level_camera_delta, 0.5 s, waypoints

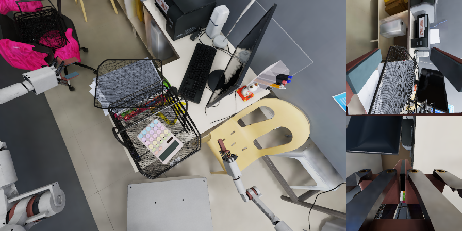R 331 782 102, -40 -17 90, -7 99 15, 0. L -376 595 406, 51 41 75, 37 -90 24, 78. Base. Head 20 38. Camera 796, 9 95 30, 100 -9 0

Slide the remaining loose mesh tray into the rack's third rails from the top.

R500500500500500500500 L525549422451543538500 B500499500 E498499
